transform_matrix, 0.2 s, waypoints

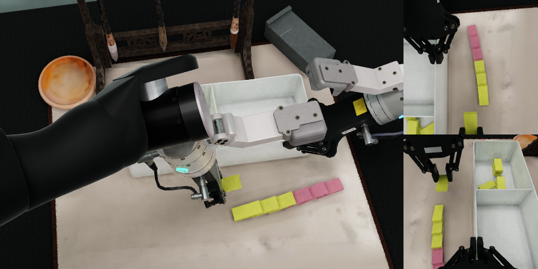R 490 -141 69, 0 76 -64, 100 0 0, 2. L 428 -22 86, 6 -24 -97, -100 -5 -4, 19. Camera 161 35 804, 44 -6 -90, -13 -99 0
right matrix: -0.004 1.000 -0.001 0.490 0.644 0.003 0.765 -0.141 0.765 0.003 -0.644 0.069; gripper: 0.002
left matrix: 0.042 -0.998 0.056 0.428 -0.970 -0.055 -0.237 -0.022 0.240 -0.044 -0.970 0.086; gripper: 0.019

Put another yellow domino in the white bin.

right matrix: -0.004 1.000 -0.002 0.490 0.645 0.004 0.764 -0.141 0.764 0.002 -0.645 0.069; gripper: 0.000
left matrix: 0.044 -0.996 0.082 0.459 -0.973 -0.061 -0.221 -0.011 0.225 -0.070 -0.972 0.102; gripper: 0.005
